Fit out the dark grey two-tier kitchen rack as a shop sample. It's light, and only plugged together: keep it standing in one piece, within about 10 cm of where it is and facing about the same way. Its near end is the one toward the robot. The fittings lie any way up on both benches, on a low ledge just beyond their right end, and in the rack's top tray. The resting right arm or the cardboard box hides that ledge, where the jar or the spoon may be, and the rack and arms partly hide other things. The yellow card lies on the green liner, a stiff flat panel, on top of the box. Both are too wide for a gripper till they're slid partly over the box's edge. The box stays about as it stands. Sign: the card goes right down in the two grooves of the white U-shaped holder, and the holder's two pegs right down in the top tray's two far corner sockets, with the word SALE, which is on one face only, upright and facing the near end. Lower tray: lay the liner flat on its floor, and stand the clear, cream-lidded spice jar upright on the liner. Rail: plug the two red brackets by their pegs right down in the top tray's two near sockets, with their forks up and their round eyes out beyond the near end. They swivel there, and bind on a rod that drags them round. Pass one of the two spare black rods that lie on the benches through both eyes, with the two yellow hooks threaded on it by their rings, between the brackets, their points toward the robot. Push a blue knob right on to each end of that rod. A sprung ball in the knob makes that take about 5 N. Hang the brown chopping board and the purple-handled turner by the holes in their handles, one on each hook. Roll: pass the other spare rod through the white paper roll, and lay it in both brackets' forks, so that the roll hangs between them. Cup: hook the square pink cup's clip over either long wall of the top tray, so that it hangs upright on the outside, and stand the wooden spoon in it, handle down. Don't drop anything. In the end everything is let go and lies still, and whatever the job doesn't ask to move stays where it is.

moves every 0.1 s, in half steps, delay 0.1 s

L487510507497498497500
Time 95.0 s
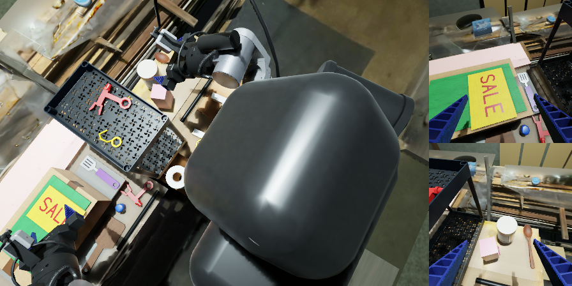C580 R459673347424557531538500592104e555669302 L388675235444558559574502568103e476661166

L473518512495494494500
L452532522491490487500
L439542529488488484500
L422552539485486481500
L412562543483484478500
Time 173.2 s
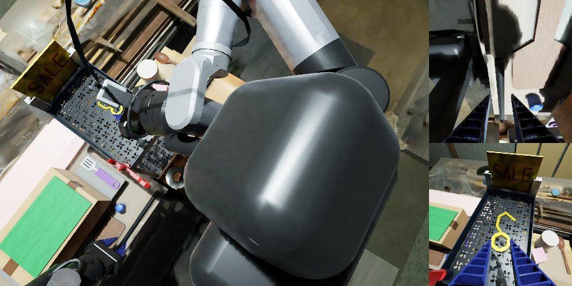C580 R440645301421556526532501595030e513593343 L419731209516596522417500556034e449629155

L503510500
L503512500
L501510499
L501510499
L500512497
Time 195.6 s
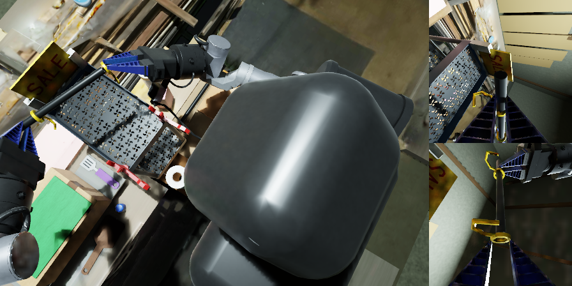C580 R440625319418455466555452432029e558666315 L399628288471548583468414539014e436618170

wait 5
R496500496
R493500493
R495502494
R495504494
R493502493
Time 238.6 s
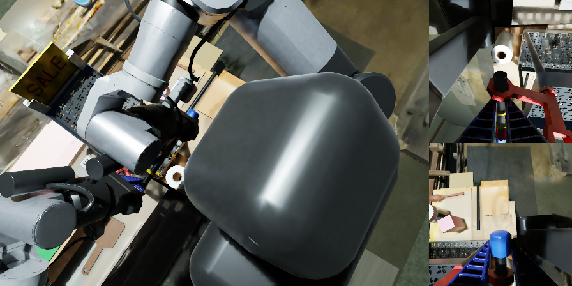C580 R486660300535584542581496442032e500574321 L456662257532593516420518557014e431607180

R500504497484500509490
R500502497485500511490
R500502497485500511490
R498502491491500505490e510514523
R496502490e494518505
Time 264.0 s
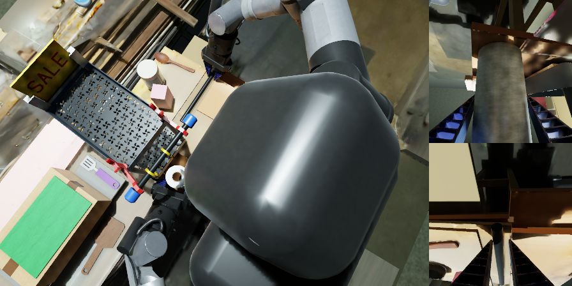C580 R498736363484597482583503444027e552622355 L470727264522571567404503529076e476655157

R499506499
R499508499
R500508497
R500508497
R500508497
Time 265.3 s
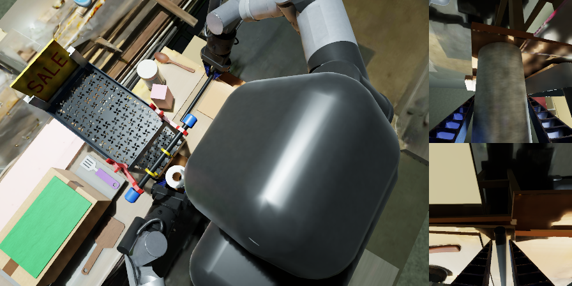C580 R497738364484597482583503444028e550624354 L470727264522571567404503529076e476655157

R500500500500500500472
R499500501500500500486
R499500501500500500487
R499500499500500500487
hold
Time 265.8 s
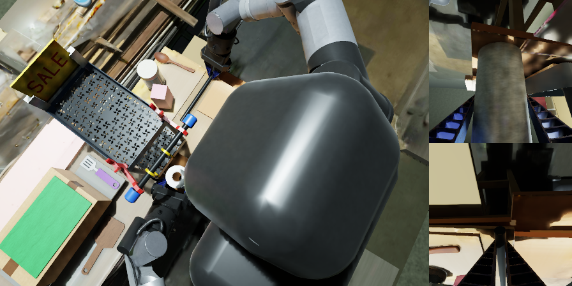C580 R498738364485597482583503444015e550624355 L470727264522570567404503529076e476655157

hold
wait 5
R500478500 L499478496
R501456501 L499458493
R494430508500498506490 L488434490501502507490
R490418507500496508490 L477424481501504510490
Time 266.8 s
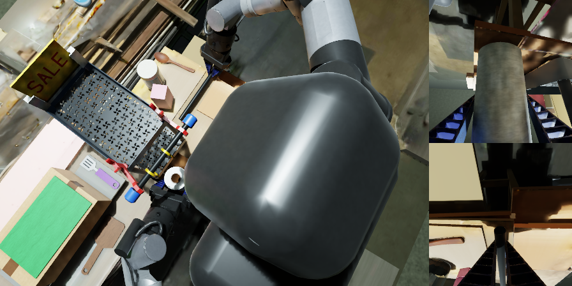C580 R497732364484597482583503444015e552619356 L469722262522572566404502529076e475652154

R468400513501490521490 L449426463498510521490
R451390515500486530490 L429432449497514530490
R445382523500486535490 L415432440494516535490e475434458
R447380525500484535490 L412432437494516535490e482430460
R445380526501484537490 L412426440497518538490
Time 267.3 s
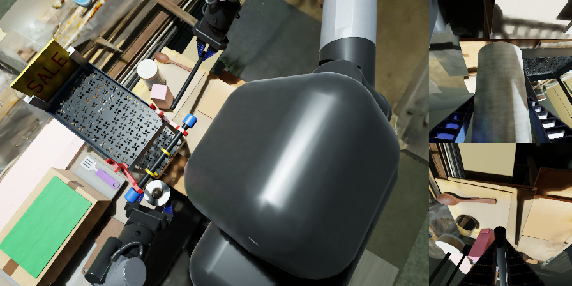C580 R488705368465591480586523454015e561607358 L452706249511579561410482539076e468637144

R442378523503484538490e523488498 L412424440497518541490
R441382519503484538490e517496498 L423414454504522543490
R436382513503484541490 L429408465508526544490
R435386506505484541490 L440402479512528543490
R433388501507484543490 L449396492518530543490
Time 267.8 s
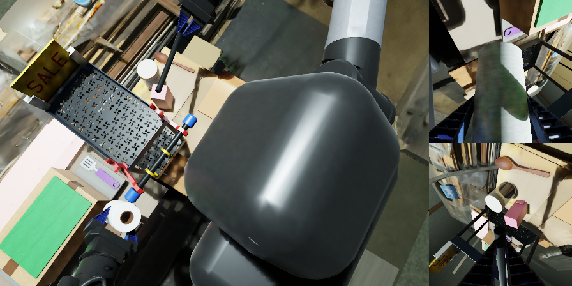C580 R472674372439574474578554468015e565604358 L431685236493578562433450555076e468618136

R431390493507482543490 L466392510525532542490e536522489
R428396487507482543490 L475392520528532539490e527542500
R424396480508482547490 L489390535531536537490
R423396478511482547490 L497390544534538534490
R425400474509482546490 L513396553534538528490
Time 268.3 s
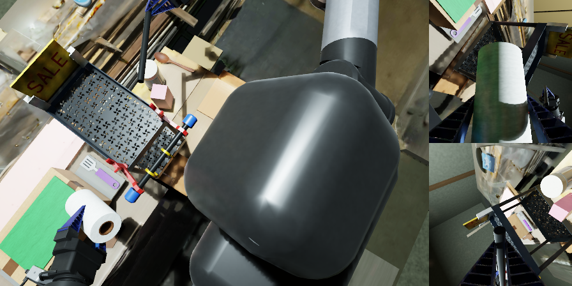C580 R453647369419548466555583486015e560606358 L425658240492558581476420555076e472623135

R423398473509482549490e445540496 L524400562536540524490
R432410476510484543490e439538493 L542410573535542517490
R439416480507486537490 L553420579534542510490
R454432480506490530490 L570432585531542504490
R468450475505492523490 L578442588528542498490
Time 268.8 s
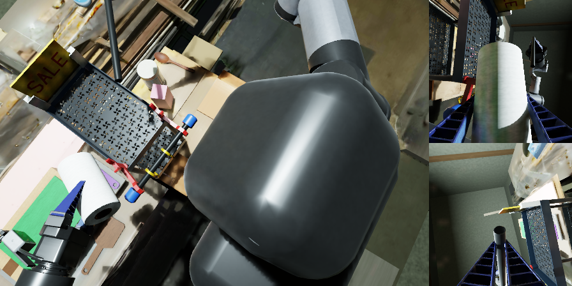C580 R436625362412520456522598500015e548613357 L434635257517531594507405530076e461632146

R490472463501496513490 L580450584526540495490
R503486451 L575456578523536495490
R510500464 L563464562519530497490
R506498480 L553468552516526496490e476530574
R502496496 L537476537513518496490e485524557
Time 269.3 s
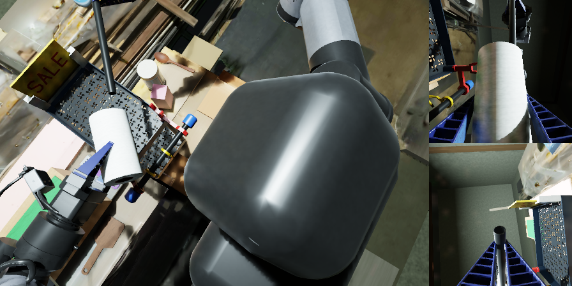C580 R434621354412513454514599502015e550615357 L451625276546512588510401508076e450640164

L526482525509512498490
L514490512504506499490
L508492503
L506494500
L506496500
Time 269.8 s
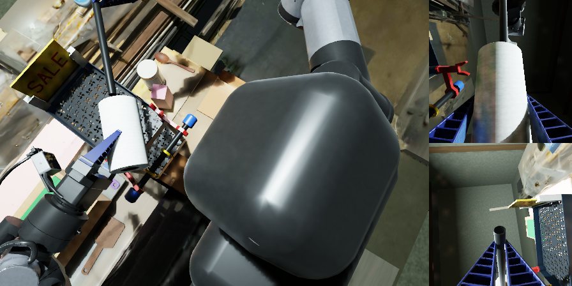C580 R434620353412513454514599502015e550615357 L455622281552507585509400503076e447643171

L506496500
L506496500
L506496500
L506496500
L504496499
L503496500
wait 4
R504504496
R507506493
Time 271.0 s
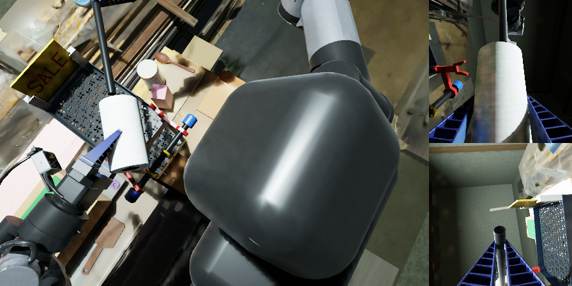C580 R434620353412513454514599501015e551615357 L455622281552507585509400502076e447643172

R509506492
R507504490
R507506490
R507506490
R505502493
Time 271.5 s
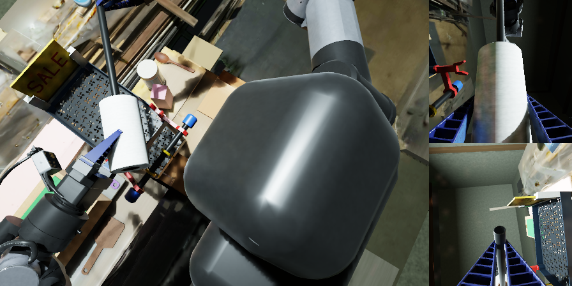C580 R436622352412513455514599501015e554616357 L456622281552507585509400502076e447643172

R502500490
R502500490
R502500490
R502500490
R502500490
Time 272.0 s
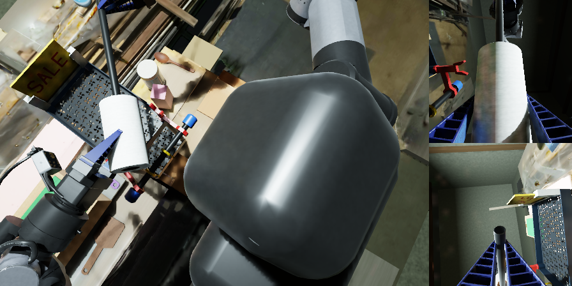C580 R437622350412513455514599501015e555616357 L456622281552507585509400502076e447643172

R502500490
R503500489
R503500486
R502500487
R502500487
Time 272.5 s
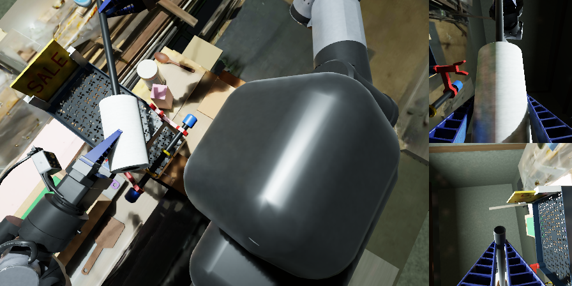C580 R437622348412513455514599501015e557616357 L456622281552507585509400502076e447643172

R502500487
R503500486
R503500486
R503500492
R502500496
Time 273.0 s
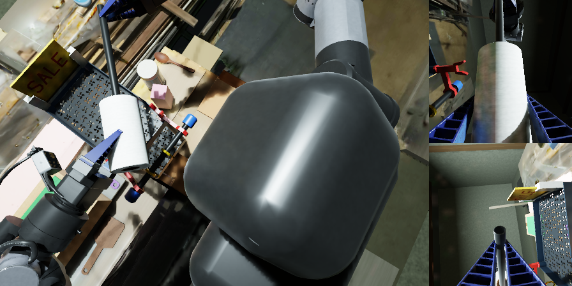C580 R438622345412513455514599501015e559615357 L456622281552507585509400502076e447643172

hold
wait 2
R504500478
R509500456
R515500437
R517498430
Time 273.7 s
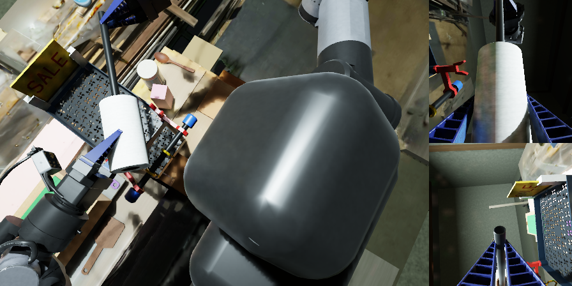C580 R439622339412513455514599501015e562615357 L456622281552507585509400502076e447643172

R519498426
R519500426
R520500424
R520500424
R519502426
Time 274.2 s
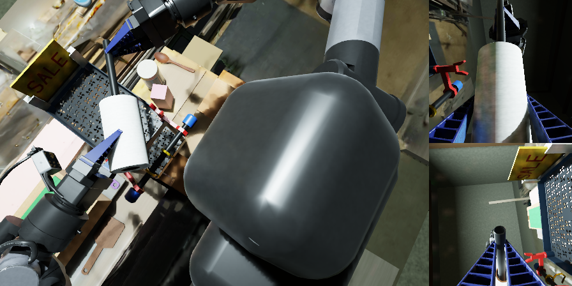C580 R443621322412513455514599501015e570612356 L456622281552507585509400502076e447643172

R519504429
R517508433
R515508437
R513506450
R510504461
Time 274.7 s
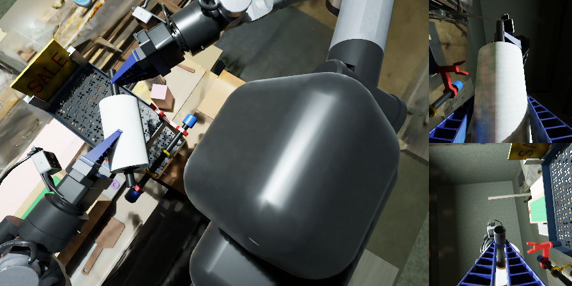C580 R447622306412513455514599501015e572608356 L456622281552507585509400502076e447643172

R505504479
R502504490
hold
hold
hold
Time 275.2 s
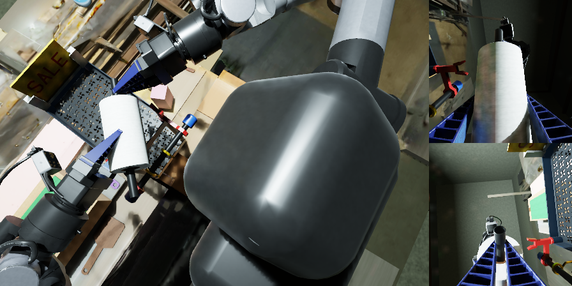C580 R448622302412513454514599501015e572607356 L456622281552507585509400502076e447643172

R500500500501500501518
R500500500500500500518
R501500499500500500514
hold
hold
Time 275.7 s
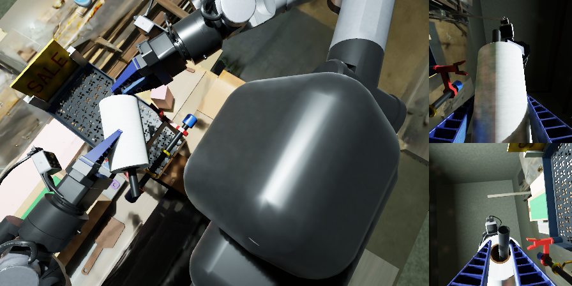C580 R448622302412513454514599501031e573607356 L456622281552507585509400502076e447643172

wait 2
R518496511 L503504500501504513490
R535494520 L506508500500508524490
R554488532 L504514502501516543490
R563482539 L507518502502520555490
R559460552 L507518505503524568490
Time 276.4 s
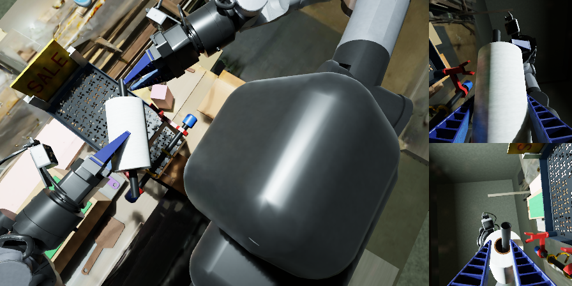C580 R456620306412513454514599502031e581607353 L457624281557518580532405499076e443639175

R551440562 L508522503502528577490
R540434564 L503520506507532578490
R532438558 L500518506511534580490
R522452545e512510492 L490514507515532578490
R517466533e506516495 L486510508518532579490
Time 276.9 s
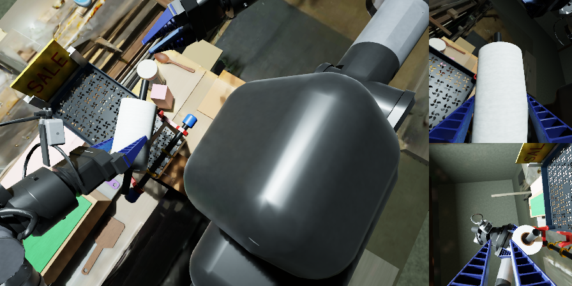C580 R467607320412514454514599502031e593603348 L458629282552552568582448477076e434627184

R509480516 L481508509521532576490
R502490509 L481506509523532572490e495492513
L481508506519528559490e500500506
L487504507516524550490
L488518505511514536490
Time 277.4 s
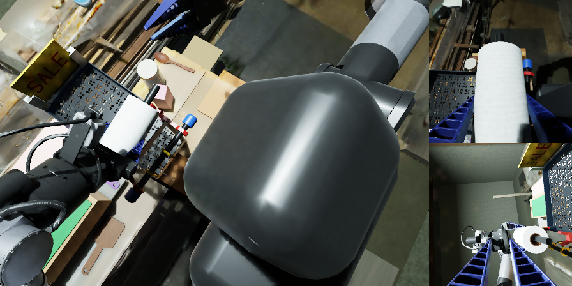C580 R469603323412513455514599502031e593604348 L453631284532567567585511449076e432623188

L494530503508510523490
L496538498504506510490
L499534499
L499522499
L500508500
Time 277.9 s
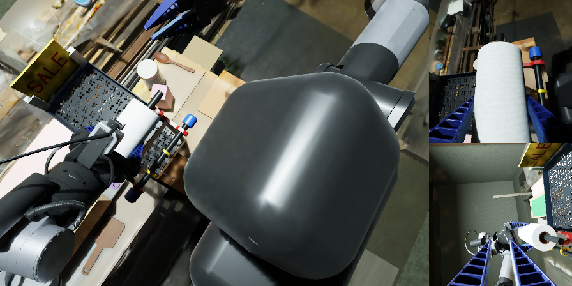C580 R469603323412513455514599502031e593605348 L452638285527567569579526444076e434626185

hold
hold
L500506503
L501510504
L503508500
L503508500
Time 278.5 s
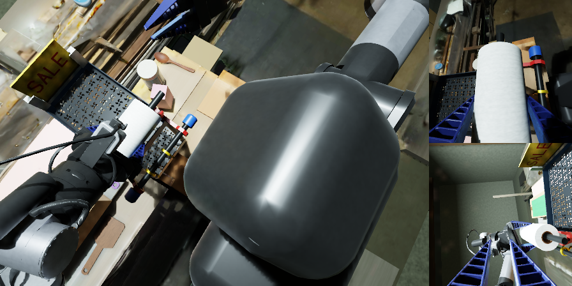C580 R469603323412513455514599502031e593605348 L452639285527567569579526444076e434627185

L503510503
L503510503
L501510501
L500512500
L500514500
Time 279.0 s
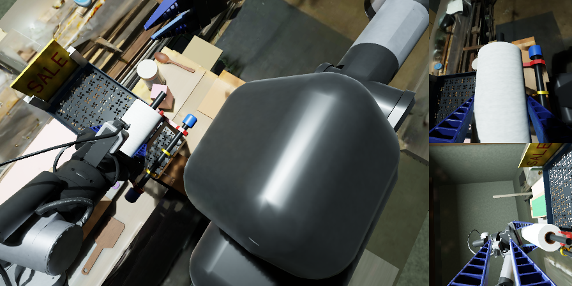C580 R469603323412513455514599502031e593605348 L453641286527567569579526444076e435628185

L499512499
L499512499
L499512501
L500514500
L500510500
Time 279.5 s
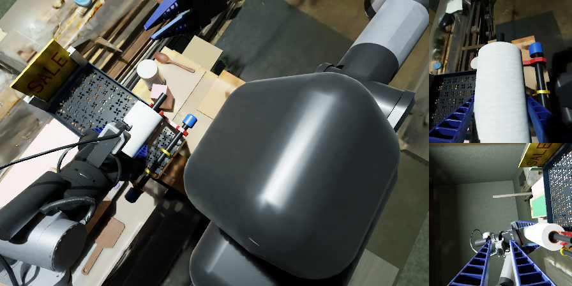C580 R469603323412513455514599502031e593605348 L453643286527567569579526444076e436630184

L499510499
L499512499
L500516500
L500512500
L500510500
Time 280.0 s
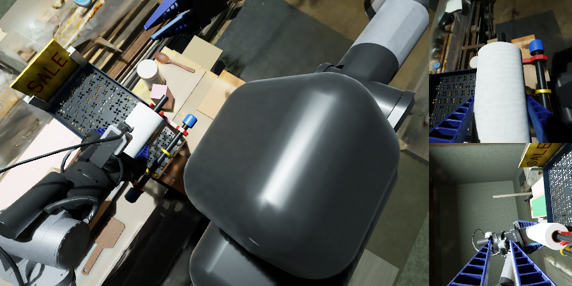C580 R469603323412513455514599502031e593605348 L453646286527567569579526444076e436632184

L499512499
L500514500
L500512500
L500510500
L499510499
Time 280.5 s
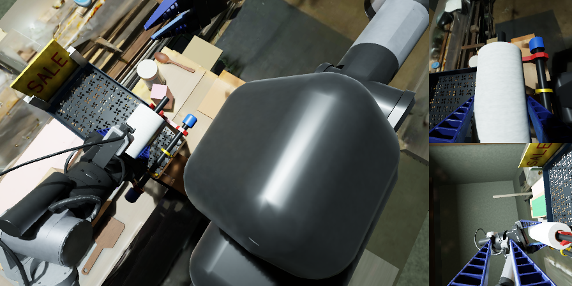C580 R469603323412513455514599502031e593605348 L453648286527567569579526444076e437633183

L499510499
L500510500
L500510500
L500510500
L499510499
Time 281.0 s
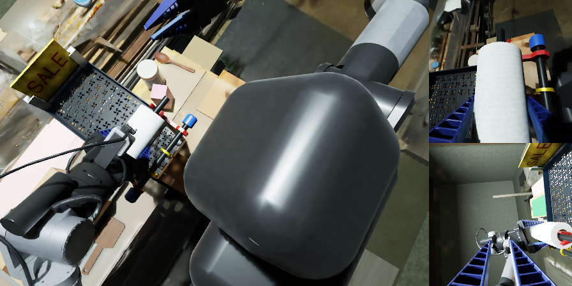C580 R469603323412513455514599502031e593605348 L453650286527567569579526444076e438634183

L500512497
L500500500
L500500500
hold
hold
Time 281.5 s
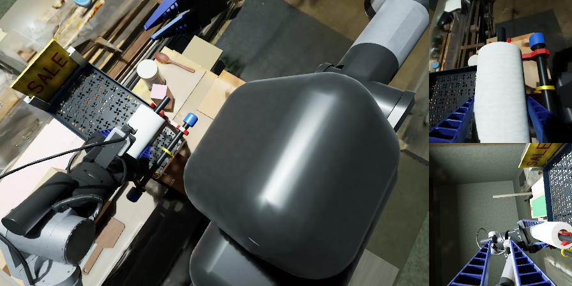C580 R469603323412513455514599502031e593605348 L453650286527567569579526444076e438634183

hold
L499502499500500500524
L499502499500500500524
L500502500500500500520
hold
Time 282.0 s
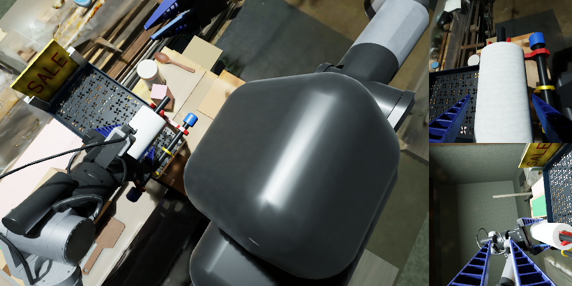C580 R469603323412513455514599502031e593605348 L453651286527567569579526444096e438634183

hold
hold
hold
L494486484
L487474471
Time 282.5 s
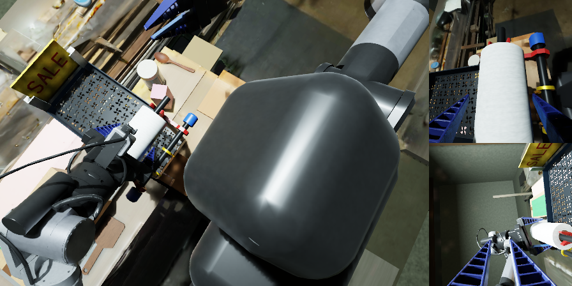C580 R469603323412513455514599502031e593605348 L453650285527567569579526444098e438634182

L475460455501496501500
L470456444
L452470436499484501500
L435486432497472500500
L424498420496464498500
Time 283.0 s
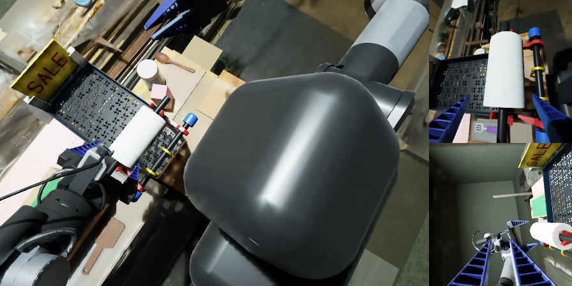C580 R469603323412513455514599502031e593605348 L444642273522567571583526451098e439629171

L413502414494460497500
L410504411494458497481
L407506411494456497481
L402516417494454497489
L400524424494454497500
